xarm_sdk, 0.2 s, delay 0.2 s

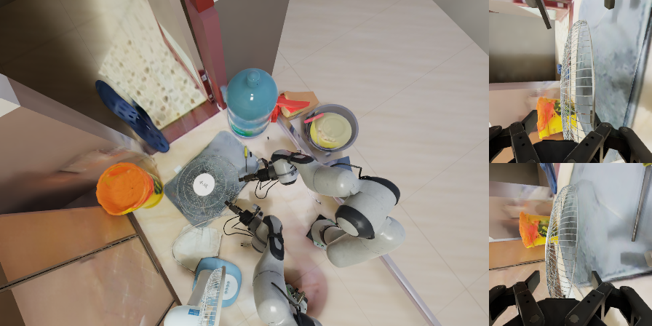R 585 -187 108, 61 70 -38, -29 -25 -92, 88. L 578 -35 134, 97 0 -24, -24 0 -97, 88. Camera 528 -131 1191, 10 -14 -99, -81 -59 0
right.set_servo_cartesian([585.1, -187.3, 107.8, -112.3, 2.7, -42.2])
right.set_gripper_position(850)
left.set_servo_cartesian([577.7, -35.2, 134.1, -104.1, 0.1, -90.3])
left.set_gripper_position(847)

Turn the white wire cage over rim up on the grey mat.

right.set_servo_cartesian([586.3, -188.9, 103.6, -109.1, -0.2, -44.3])
left.set_gripper_position(846)
